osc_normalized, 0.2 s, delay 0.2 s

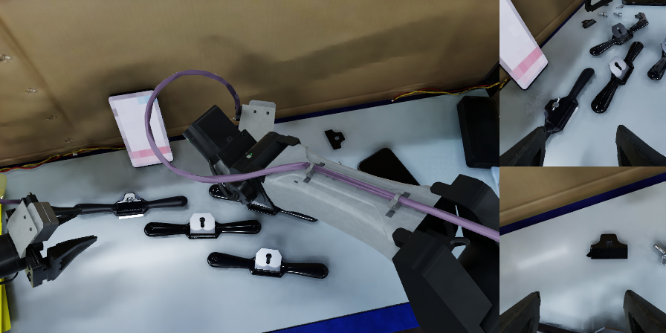R 426 -14 81, 55 -14 -82, -30 -95 -3, 57. L 344 272 110, 35 -83 -44, -92 -40 1, 49. Camera 112 50 739, 41 -8 -91, -19 -98 0

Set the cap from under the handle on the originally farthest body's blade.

[0.045, -0.045, -0.008, -0.001, 0.019, -0.018, -0.29, 0.000, 0.000, 0.000, 0.000, 0.000, 0.000, -0.10]
